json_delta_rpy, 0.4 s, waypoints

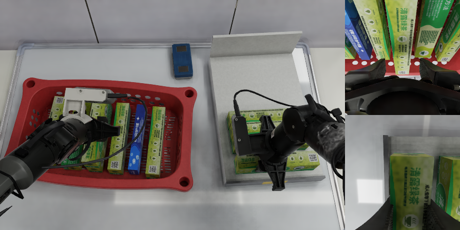R 242 -206 108, -1 14 -99, 100 2 -1, 26. L 340 183 134, 52 -6 -85, 10 99 0, 54. Camera 7 0 868, 43 -1 -90, -3 -100 0

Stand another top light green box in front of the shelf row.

{"right": {"position": {"x": 1.8, "y": -5.7, "z": -23.7}, "rotation": {"roll": 0.5, "pitch": 0.1, "yaw": 0.5}, "grip": 0.09}, "left": {"grip": 0.55}}
